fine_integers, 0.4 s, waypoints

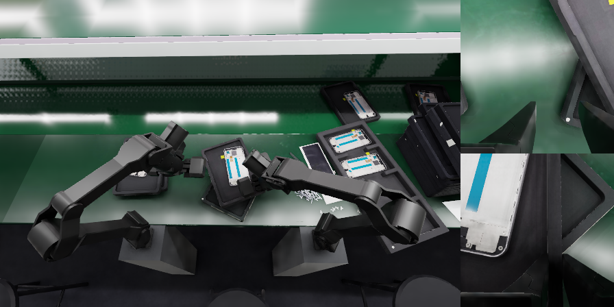R 188 -102 69, 39 15 -91, 36 -93 0, 8. L 188 152 133, 22 -23 -95, -13 -97 21, 31. Camera -154 -19 838, 51 3 -86, 1 -100 -3
18755,-10192,6939,-29415,-5507,-6519,784,18806,15194,13253,28933,-1571,3458,3134

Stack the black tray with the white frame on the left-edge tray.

15811,-10977,5907,-29256,-5468,-6659,0,18790,15193,13249,28927,-1578,3456,3196
